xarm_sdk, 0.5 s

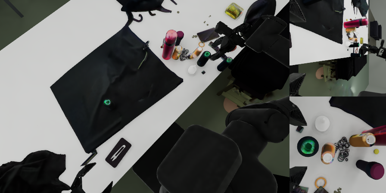R 274 -604 148, 32 14 -94, 40 -92 0, 84. L 221 240 253, 3 -91 -41, -100 -3 0, 100. Camera 195 31 994, 18 -18 -97, -71 -71 0
right.set_servo_cartesian([273.7, -604.4, 147.5, 179.9, -20.3, 23.5])
right.set_gripper_position(659)
left.set_servo_cartesian([221.2, 240.0, 252.5, 179.8, -66.1, -88.2])
left.set_gripper_position(790)

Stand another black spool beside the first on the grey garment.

right.set_servo_cartesian([280.1, -599.4, 117.9, 179.9, -20.2, 23.5])
left.set_servo_cartesian([221.5, 240.1, 252.6, 179.8, -66.0, -88.2])
left.set_gripper_position(788)
